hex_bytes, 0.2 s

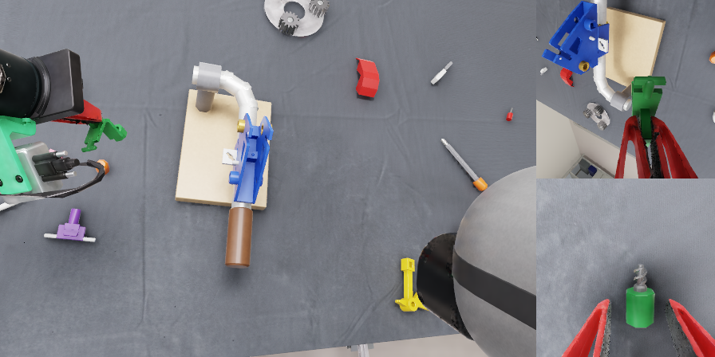R 570 677 134, -19 97 18, 64 -2 77, 34. L -93 397 198, 48 84 24, -86 51 -7, 6. Camera 700, 22 92 33, 97 -24 0

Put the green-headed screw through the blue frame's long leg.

7FC80381A8008008009AB800800800800800800FFF
